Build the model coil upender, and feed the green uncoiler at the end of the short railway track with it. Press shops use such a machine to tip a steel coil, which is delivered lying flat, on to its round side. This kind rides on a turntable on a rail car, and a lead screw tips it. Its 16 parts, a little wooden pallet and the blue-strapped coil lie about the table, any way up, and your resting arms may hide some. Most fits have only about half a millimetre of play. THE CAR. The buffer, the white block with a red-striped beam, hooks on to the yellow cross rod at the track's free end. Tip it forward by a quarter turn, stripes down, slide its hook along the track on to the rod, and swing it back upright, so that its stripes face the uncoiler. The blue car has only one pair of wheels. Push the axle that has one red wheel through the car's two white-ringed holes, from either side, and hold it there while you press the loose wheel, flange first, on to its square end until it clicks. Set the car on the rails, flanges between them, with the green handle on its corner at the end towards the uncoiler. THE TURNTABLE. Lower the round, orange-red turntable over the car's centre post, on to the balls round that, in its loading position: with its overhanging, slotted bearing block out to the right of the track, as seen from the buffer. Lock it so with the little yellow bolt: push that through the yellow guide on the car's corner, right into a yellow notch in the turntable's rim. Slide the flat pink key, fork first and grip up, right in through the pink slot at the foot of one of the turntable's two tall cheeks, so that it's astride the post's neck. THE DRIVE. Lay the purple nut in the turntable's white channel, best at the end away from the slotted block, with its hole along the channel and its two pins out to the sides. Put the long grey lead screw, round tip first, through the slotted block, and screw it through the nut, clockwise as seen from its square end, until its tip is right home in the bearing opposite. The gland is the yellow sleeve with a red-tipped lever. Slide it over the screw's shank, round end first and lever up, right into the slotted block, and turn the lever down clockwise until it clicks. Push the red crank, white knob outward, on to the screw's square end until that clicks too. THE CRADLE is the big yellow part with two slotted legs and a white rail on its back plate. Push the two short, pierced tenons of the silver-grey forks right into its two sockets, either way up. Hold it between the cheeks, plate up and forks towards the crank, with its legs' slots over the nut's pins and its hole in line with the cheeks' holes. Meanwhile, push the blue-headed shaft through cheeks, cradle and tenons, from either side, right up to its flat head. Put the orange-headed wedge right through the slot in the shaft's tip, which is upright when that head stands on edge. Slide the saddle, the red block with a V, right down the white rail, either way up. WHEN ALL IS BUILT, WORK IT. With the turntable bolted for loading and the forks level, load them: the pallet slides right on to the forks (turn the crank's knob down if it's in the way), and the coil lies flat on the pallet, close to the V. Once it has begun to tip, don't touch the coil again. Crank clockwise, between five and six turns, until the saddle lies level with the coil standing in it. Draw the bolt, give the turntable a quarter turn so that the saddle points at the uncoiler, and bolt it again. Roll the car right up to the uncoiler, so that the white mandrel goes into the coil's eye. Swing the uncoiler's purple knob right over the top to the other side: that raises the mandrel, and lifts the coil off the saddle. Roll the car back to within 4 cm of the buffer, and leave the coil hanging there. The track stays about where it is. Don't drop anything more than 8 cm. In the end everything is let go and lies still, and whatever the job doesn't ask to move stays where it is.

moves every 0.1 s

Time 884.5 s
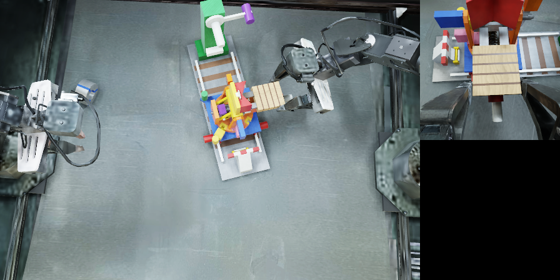C576 R534710326428567484478499597053 L443685294549587498502501600016

R492499498
R493499499
R493499498
R493499499
R493499498
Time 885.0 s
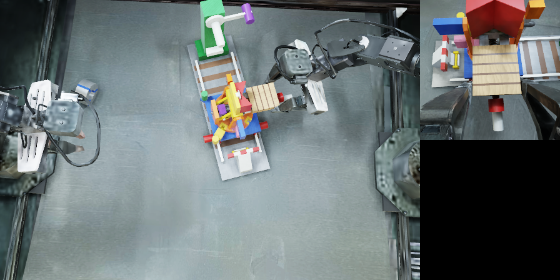C576 R531710326428567484478499597053 L443685294549587498502501600016

R493499498
R492498498
R493499499
R493499498
R493498498
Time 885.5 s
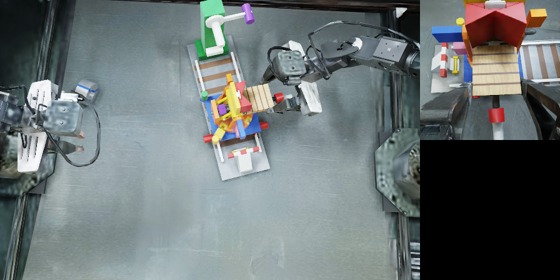C576 R528710325428567484478499598053 L443685294549587498502501600016

R493498498
R496499499
R500500500
R500500500
R501499500
R502500500
R503500499
R504499500
R504499500
R504500500500500500514
